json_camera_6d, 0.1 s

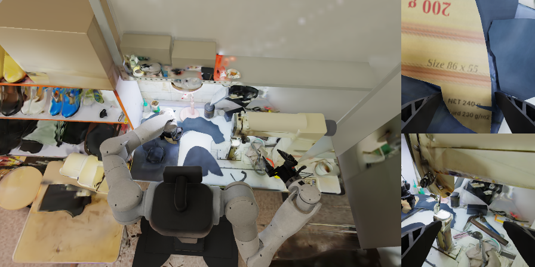R 332 105 1095, -40 -65 65, 91 -36 21, 82. L -182 28 1417, -5 38 93, 96 -25 15, 69. Camera 1296, 2 -47 -88
{"right": {"position": [0.332, 0.105, 1.095], "rotation": [-0.097, -0.672, -0.734, 0.912, -0.356, 0.205], "gripper": 0.082}, "left": {"position": [-0.182, 0.028, 1.417], "rotation": [-0.287, -0.892, 0.348, 0.957, -0.250, 0.149], "gripper": 0.069}}

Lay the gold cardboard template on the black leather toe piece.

{"right": {"position": [0.332, 0.105, 1.095], "rotation": [-0.097, -0.672, -0.734, 0.912, -0.356, 0.205], "gripper": 0.082}, "left": {"position": [-0.183, 0.031, 1.419], "rotation": [-0.287, -0.891, 0.352, 0.957, -0.246, 0.157], "gripper": 0.056}}
